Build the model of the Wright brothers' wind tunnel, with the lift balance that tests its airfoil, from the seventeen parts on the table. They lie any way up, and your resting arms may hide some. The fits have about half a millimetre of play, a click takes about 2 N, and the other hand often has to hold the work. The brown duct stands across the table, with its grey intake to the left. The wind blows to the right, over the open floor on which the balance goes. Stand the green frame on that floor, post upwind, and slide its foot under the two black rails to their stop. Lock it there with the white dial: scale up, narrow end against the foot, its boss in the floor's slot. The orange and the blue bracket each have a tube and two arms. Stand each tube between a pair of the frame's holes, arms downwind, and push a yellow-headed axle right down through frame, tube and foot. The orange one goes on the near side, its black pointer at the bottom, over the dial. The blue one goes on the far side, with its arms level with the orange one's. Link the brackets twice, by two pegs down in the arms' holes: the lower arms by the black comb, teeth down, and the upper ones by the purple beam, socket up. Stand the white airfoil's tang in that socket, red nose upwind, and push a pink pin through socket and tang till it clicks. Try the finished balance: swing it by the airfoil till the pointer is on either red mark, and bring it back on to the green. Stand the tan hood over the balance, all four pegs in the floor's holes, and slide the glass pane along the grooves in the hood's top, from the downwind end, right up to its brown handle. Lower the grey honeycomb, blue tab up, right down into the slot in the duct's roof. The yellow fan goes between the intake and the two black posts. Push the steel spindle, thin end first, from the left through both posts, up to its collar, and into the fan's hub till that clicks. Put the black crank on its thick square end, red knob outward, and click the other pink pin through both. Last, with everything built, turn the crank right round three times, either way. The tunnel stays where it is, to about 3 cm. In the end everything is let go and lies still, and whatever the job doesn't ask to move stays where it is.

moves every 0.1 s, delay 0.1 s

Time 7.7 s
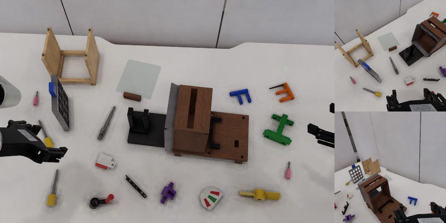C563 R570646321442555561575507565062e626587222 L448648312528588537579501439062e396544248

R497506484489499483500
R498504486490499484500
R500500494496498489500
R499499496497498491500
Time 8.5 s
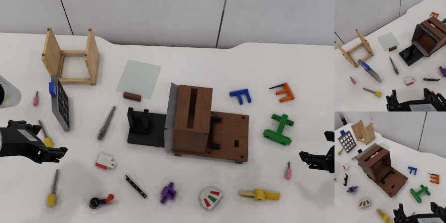C563 R568651312464581545579501561062e633565237 L448648312528588537579501439062e396544248

R497501495496502496500
R495501495495502495500
R495502495495501495500
R495502496495501496500
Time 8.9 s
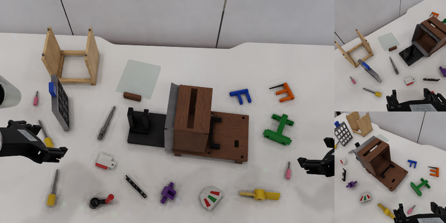C563 R568652309471587540581500558062e632566241 L448648312528588537579501439062e396544248

R497501497497500498500
R497500499
R499500499
hold
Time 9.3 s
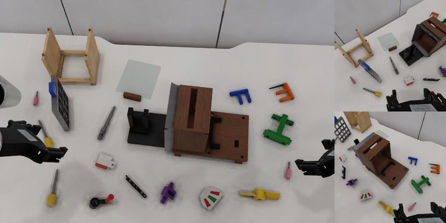C563 R567653309473588538582500558062e631566245 L448648312528588537579501439062e396544248

hold
R502508508499495498460
R505517517497490495460
R506520524496489495474
R504521526495487496493
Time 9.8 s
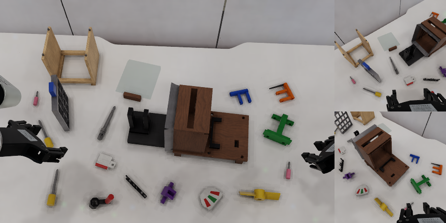C563 R569659314474591532573497568023e628568251 L448648312528588537579501439062e396544248

R503516519496491498500
R501518519496492498500
R503525520495488496500
R500519517496491498500
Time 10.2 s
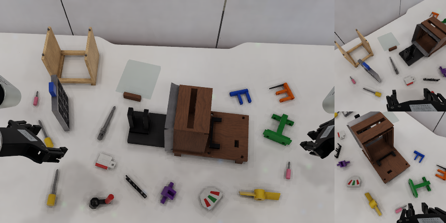C563 R572668323475594522560497580023e621572262 L448648312528588537579501439062e396544248

R496517513497492499500
R498520511497491499500
R497519509496493499500
R497515507497495499500
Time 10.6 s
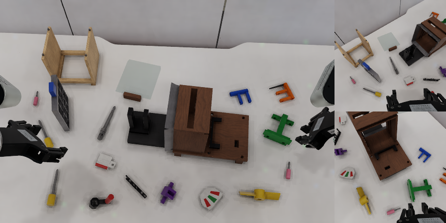C563 R572675328475596515549499587023e613577269 L448648312528588537579501439062e396544248

R496508505498496500500
R497508502
R496508502499498500500
R496508502
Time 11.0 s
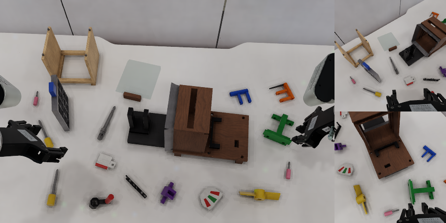C563 R571679329475596512545501589023e608580273 L448648312528588537579501439062e396544248

R496507502500499500500
R498507502499498500500
R499507502
R497506502
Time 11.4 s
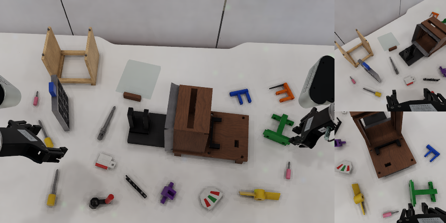C563 R571682330476597510543501590023e605582274 L448648312528588537579501439062e396544248

R497503501
R498500501
R499499501
hold
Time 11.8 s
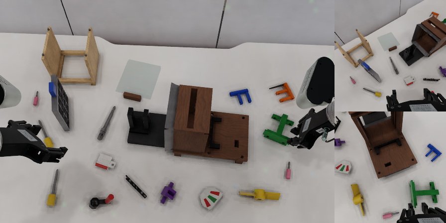C563 R570682330475596510543502590023e603583275 L448648312528588537579501439062e396544248

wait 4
R499506501
R498512502
R496514501
R494511501
R495507501
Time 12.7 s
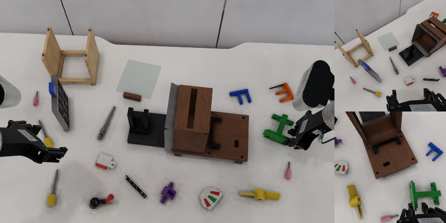C563 R570687331475596510543502590023e600585276 L448648312528588537579501439062e396544248

R496506501500499500500
R497507501
R497508501
R497507501
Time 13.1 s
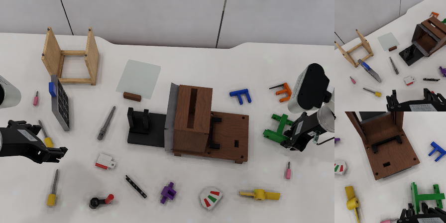C563 R569690331475596510542501591023e598587276 L448648312528588537579501439062e396544248

R498504500
R498502500
R499501500500500500492
R499501500500500500492
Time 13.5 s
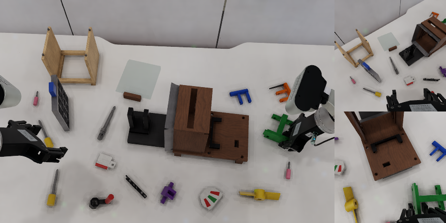C563 R568691331475596510542502591020e596587277 L448648312528588537579501439062e396544248

R500501500500500500480
R501500499500500500484
R501500500500500500494
R501500500500500499494
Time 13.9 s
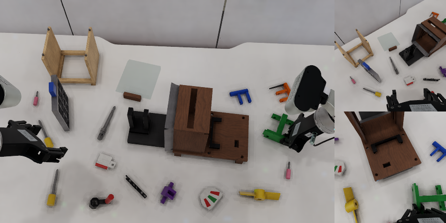C563 R568691331475596510542501591007e596588277 L448648312528588537579501439062e396544248

R501500500500500499494
hold
R502500500
hold
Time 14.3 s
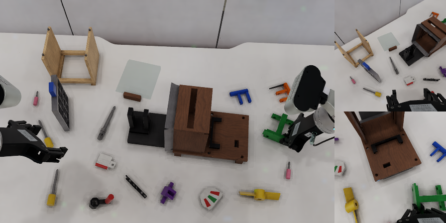C563 R568691331476596510542501591007e596587277 L448648312528588537579501439062e396544248

hold
hold
hold
R499488499499499501494 L512496500498504500460
R497477497499498503494 L524492500497509499460
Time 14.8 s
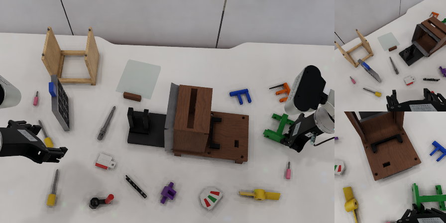C563 R568689330476597509541502591007e597586277 L450648311529589535578500437049e397544249

R489471497499495505494 L533487504498511498474
R482471494498493507494 L533487502497511499492
R478471494498493508494 L534487502498512499500
R475473494499493508494 L534488502498512498500
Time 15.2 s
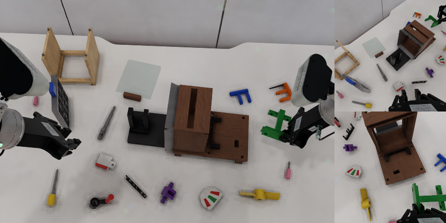C563 R562677328467594504533508594007e600582277 L463643312535590526566496425023e399546256

R474475492499492508494 L534488501498512498500
R473475491499492508494 L535488501498512498500
R483484495499496505494 L523492501499508499500
R482485495499496506494 L524492501498507498500
